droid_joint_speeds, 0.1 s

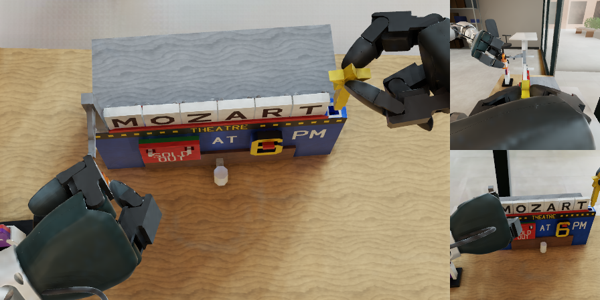R joints -62 -41 11 34 14 39 41, 405 -120 287, -9 99 -9, 100 9 -1, 8, tips -25 72 122, -24 88 121, -58 39 54. L joints -64 87 -69 -34 57 6 14, 310 108 244, 78 7 -62, 8 -100 0, 19, tips 13 68 124, 12 89 123, 46 35 50. Camera 144 -8 880, 31 0 -95, 2 -100 0

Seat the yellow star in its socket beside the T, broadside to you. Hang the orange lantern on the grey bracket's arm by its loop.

[0.00, 0.00, 0.00, 0.00, 0.00, 0.00, 0.00, 1.00, 0.000, 0.000, 0.000, 0.000, 0.000, 0.000, 0.000, 0.000, 0.000, -0.06, -0.08, 0.00, 0.17, -0.01, -0.09, 0.04, 0.88, 0.000, 0.000, 0.000, 0.000, 0.000, 0.000, 0.000, 0.000, 0.000]
